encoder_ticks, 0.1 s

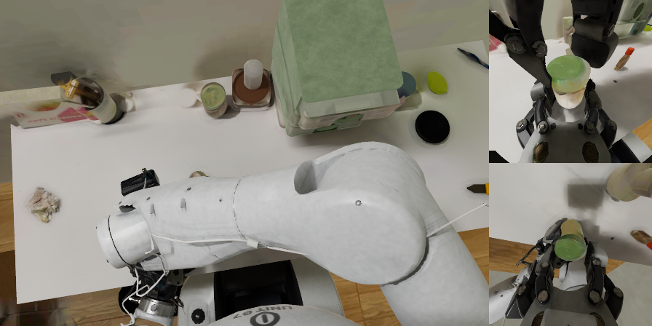R joints 33 -115 -35 -82 99 52 22, 252 151 84, 0 0 -100, 27 -96 0, 59. L joints 95 -33 -23 -114 49 39 41, 256 148 38, 91 -39 -11, -39 -92 0, 58. Camera 233 9 842, 19 -3 -98, -15 -99 0
2418,734,1654,1116,3171,2637,2293,59,3133,1668,1788,750,2605,2497,2516,58

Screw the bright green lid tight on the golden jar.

2418,735,1655,1116,3171,2638,2292,74,3133,1668,1788,750,2605,2497,2516,88
